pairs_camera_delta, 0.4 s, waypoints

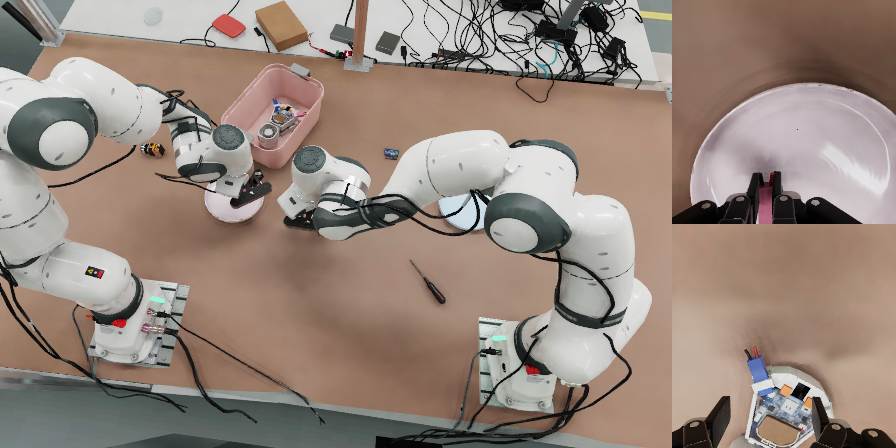R -63 -20 1167, -3 34 94, -99 -14 2, 69. L -286 -101 1241, -10 28 95, -86 46 -23, 14. Camera 1122, 2 -41 -91

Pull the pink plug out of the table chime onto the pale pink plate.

R: position x=-1 y=+18 z=-17 rotation rx=+5.0 ry=-5.4 rz=-14.9 grip=-25 | L: position x=+0 y=+2 z=+1 rotation rx=+0.3 ry=-0.2 rz=-0.6 grip=+14
